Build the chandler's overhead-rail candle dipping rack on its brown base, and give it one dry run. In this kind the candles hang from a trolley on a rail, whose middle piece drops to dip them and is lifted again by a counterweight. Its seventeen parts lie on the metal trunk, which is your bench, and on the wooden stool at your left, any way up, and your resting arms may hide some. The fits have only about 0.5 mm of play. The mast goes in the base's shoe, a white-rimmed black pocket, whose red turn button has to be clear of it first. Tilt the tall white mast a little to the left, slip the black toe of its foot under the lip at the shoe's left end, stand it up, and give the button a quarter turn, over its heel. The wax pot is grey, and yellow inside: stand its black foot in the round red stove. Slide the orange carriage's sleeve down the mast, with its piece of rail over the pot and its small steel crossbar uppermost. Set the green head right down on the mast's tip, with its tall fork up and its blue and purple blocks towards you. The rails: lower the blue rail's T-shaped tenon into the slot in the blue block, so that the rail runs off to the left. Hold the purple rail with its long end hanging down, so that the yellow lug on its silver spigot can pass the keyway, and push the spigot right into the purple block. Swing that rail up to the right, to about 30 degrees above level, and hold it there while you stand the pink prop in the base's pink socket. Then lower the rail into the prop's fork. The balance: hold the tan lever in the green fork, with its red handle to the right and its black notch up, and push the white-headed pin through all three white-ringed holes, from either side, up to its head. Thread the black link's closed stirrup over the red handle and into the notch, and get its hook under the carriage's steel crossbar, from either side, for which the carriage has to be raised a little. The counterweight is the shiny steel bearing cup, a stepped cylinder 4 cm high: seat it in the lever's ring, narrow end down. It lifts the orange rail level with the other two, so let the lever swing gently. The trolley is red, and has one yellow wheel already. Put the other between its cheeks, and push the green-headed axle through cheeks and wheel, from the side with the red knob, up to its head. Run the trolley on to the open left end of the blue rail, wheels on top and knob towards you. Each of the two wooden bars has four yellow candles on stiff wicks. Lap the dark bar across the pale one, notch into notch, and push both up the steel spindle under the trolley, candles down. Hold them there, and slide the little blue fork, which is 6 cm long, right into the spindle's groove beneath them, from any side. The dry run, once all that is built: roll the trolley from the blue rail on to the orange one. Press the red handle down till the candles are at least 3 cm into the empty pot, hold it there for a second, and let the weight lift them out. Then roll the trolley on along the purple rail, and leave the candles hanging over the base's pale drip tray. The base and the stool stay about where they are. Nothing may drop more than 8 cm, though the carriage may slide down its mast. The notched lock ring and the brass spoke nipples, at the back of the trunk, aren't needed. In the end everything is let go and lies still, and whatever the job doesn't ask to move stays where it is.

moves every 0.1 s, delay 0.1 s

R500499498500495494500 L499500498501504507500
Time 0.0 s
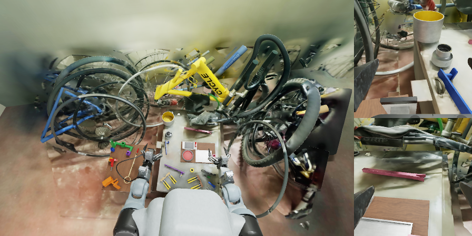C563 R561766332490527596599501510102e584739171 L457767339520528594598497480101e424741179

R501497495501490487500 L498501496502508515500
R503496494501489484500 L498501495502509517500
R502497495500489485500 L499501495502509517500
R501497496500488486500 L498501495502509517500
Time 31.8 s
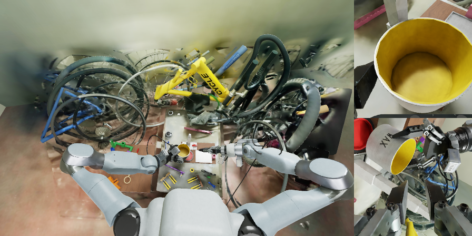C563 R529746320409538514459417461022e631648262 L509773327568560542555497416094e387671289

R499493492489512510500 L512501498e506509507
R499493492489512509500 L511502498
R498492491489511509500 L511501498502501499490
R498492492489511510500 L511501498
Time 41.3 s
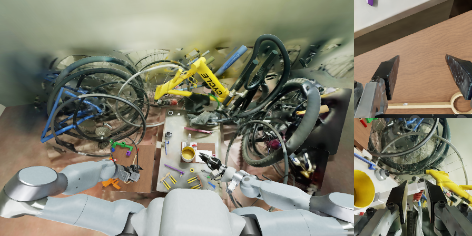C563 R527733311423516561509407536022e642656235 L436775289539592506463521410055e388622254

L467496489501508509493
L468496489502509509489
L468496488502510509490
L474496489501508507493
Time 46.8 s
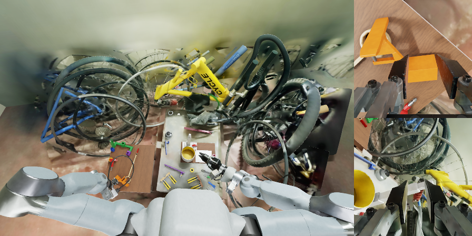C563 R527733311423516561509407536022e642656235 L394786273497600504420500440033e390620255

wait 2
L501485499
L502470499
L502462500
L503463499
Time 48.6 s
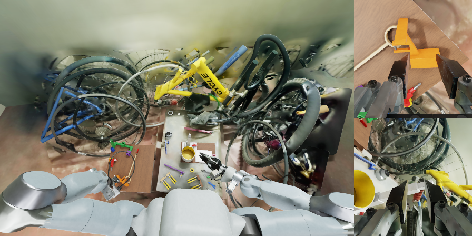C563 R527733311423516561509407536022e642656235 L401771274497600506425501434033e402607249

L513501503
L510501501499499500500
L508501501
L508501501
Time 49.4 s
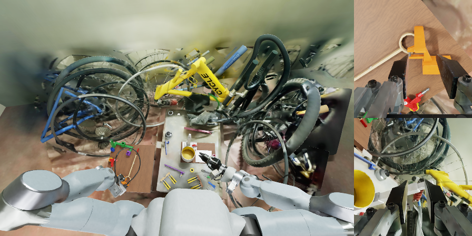C563 R527733311423516561509407536022e642656235 L409771276497600504427501432033e401608250

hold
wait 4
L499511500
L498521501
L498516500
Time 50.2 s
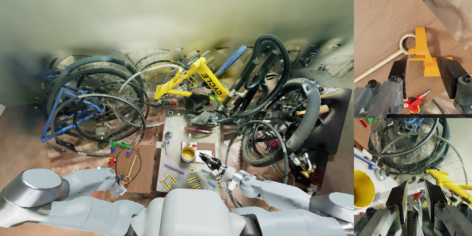C563 R527733311423516561509407536022e642656235 L409774276497600504427501432033e399610252

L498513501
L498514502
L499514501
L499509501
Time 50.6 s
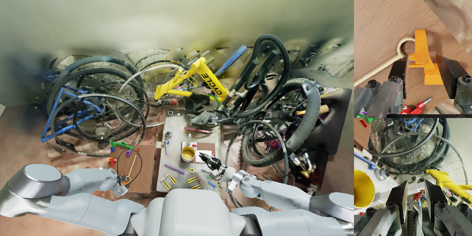C563 R527733311423516561509407536022e642656235 L409780276497600504427501432033e393617256

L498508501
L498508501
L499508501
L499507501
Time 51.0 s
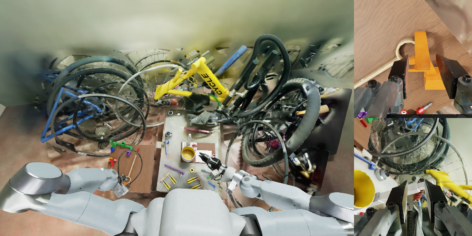C563 R527733311423516561509407536022e642656235 L409784276497600504427501432033e390621258

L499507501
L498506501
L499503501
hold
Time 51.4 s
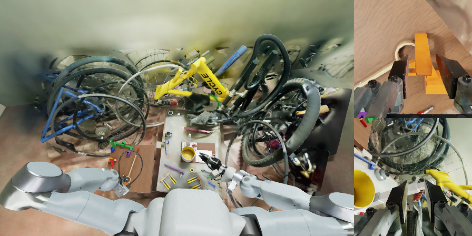C563 R527733311423516561509407536022e642656235 L409786276497600504427501432033e389623259

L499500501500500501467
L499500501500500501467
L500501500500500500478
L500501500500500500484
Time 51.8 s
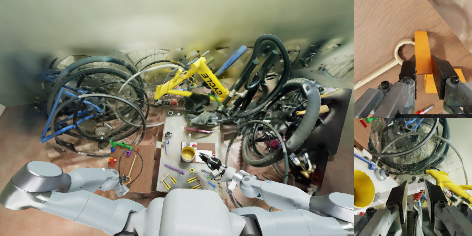C563 R527733311423516561509407536022e642656235 L408786277496600504427500432018e389623259

L500500500500500500484
L500500500500500500484
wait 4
L502485502501500499490
L504470504502501497490
L507462515505503494490
L510462522507505490490
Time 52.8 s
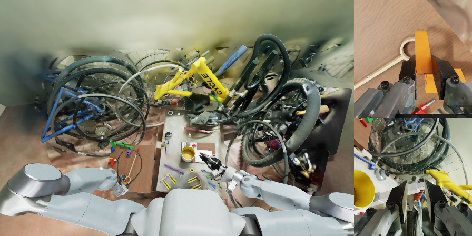C563 R527733311423516561509407536022e642656235 L410778278500600506426504433018e394616254

L514462527509506488490
L514463530510506487490
L518463530510506486490
L519463530510506486490
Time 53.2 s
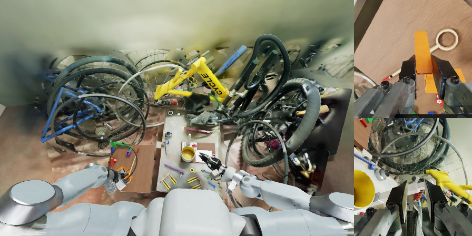C563 R527733311423516561509407536022e642656235 L419763287521596516423526442018e400607241

L524463531510506486490
L527464532510506486490
L533465531510508485490
L536467530509508486490
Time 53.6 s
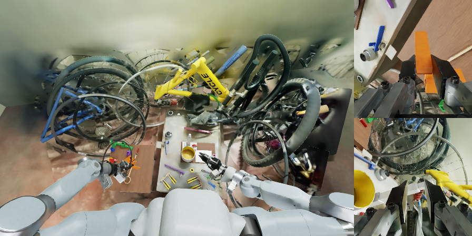C563 R527733311423516561509407536022e642656235 L430749299543587525426550454018e399607232

L533473526508507489490
L529478521507506491490
L528480517506506491490e495505507
L517487512503504495490e501499510
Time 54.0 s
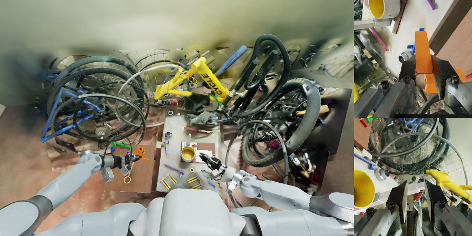C563 R527733311423516561509407536022e642656235 L444738308559576528432566467018e394611230

L516490510503504496490
L523485513505505494490
L529481515506506492490
L519487510504505495490e499501511
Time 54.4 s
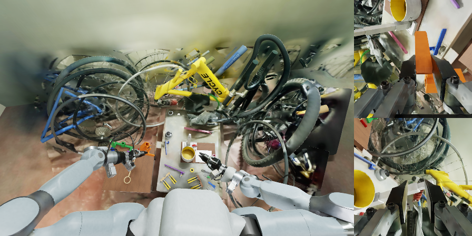C563 R527733311423516561509407536022e642656235 L453733313567569528436573476018e392613232

L519487510504505495490e501500513
L523485512505506494490
L529482514506507492490
L519488509504504495490
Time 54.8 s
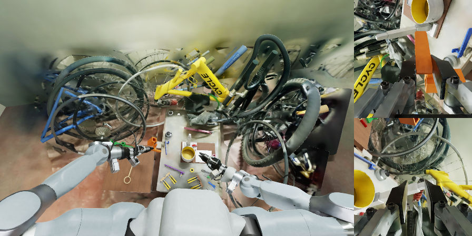C563 R527733311423516561509407536022e642656235 L463727317575560526441580486018e390616237

L520488508504504495490e498503512
L527484510505506493490e496507516
L530483510505507491490
L519488507504504494490
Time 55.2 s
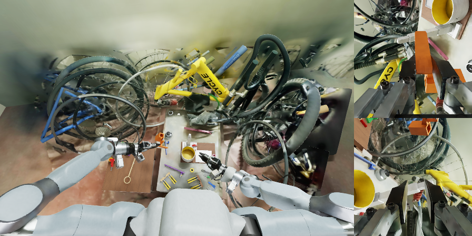C563 R527733311423516561509407536022e642656235 L473721321582551524448585495018e387620242

L520490506503503493490
L529487507503504490490e494513520
L533486507503504489490e494516524
L533489505502503488490
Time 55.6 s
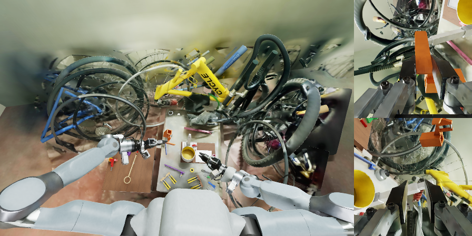C563 R527733311423516561509407536022e642656235 L483716324589540522459591502018e383626248

L535491503501501486490
L531494501500500488490
L530496498499499488490
L529498498499498488490
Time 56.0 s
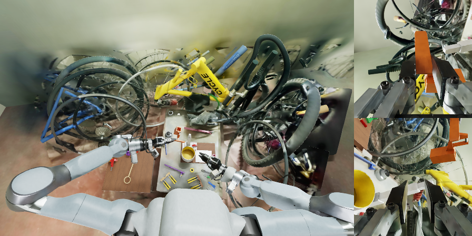C563 R527733311423516561509407536022e642656235 L496713326595523522475597504018e379636257

L525501496498498489490
L516501496498499493490
L513501497498499494490
L513500499499499494490
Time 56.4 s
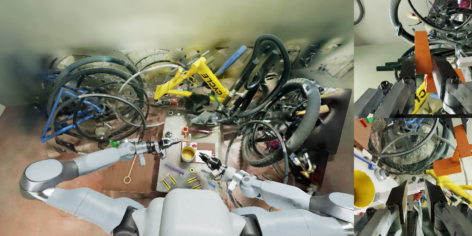C563 R527733311423516561509407536022e642656235 L504713325596511525488599502018e379643266

L512502497499499495490
L510501497499499496490e501511510
L509501497499499496490
L508500499499499496490
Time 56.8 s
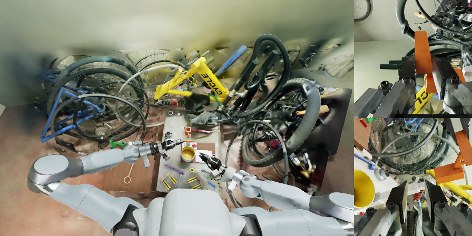C563 R527733311423516561509407536022e642656235 L509713325596505527495600500018e380647271

L508500498499499496490
L508500498499499497490
L506501497
L503500498
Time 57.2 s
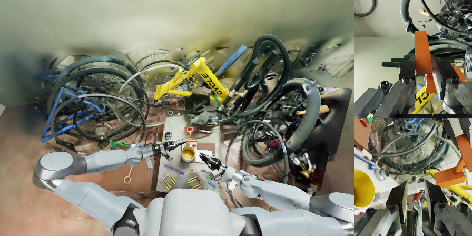C563 R527733311423516561509407536022e642656235 L511714325596501529499600499018e380650274

L502499499
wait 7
L499501500
L499502499
L499504499501501499490
